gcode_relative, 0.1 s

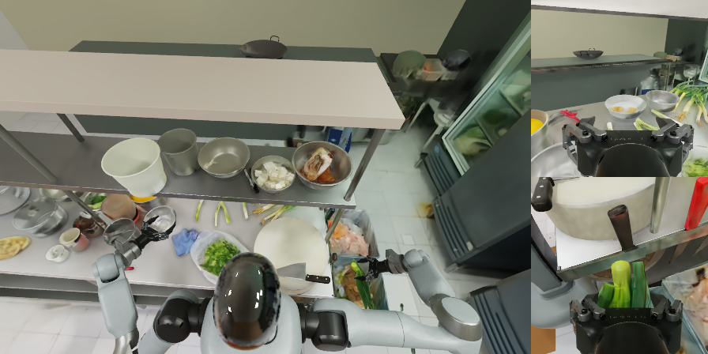R 301 -476 33, 11 61 -79, 94 -32 -11, 86. L 416 451 243, 88 -39 -27, -40 -91 1, 102. Camera -116 -41 1249, 63 3 -77, 5 -100 0

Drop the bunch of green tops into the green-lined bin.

T1 G91 G1 X2.1 Y-6.0 Z-11.0 A0.9 B-0.1 C-1.5 S46.4
